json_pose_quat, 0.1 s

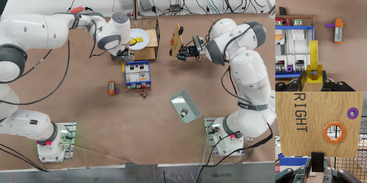R 500 -237 137, -3 100 0, 100 3 0, 26. L 405 93 199, 4 5 -100, -6 100 5, 32. Camera -185 17 1055, 40 -1 -91, -4 -100 -1
{"right": {"position": [0.500, -0.237, 0.137], "rotation": [0.508, -0.492, -0.506, -0.494], "gripper": 0.026}, "left": {"position": [0.405, 0.093, 0.199], "rotation": [0.019, -0.031, 0.999, 0.024], "gripper": 0.032}}

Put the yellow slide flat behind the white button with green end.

{"right": {"gripper": 0.000}, "left": {"position": [0.409, 0.052, 0.176], "rotation": [-0.013, -0.030, 0.999, -0.001], "gripper": 0.000}}
